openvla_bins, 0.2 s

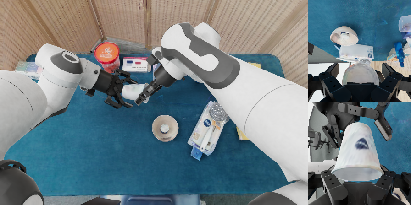R -45 -13 686, -65 61 45, 33 -31 89, 66. L -81 -29 714, 80 36 48, 20 -91 36, 84. Camera 854, 1 -36 -93

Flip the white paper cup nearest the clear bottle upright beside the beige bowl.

128 129 129 128 128 128 197 128 128 128 128 128 128 254
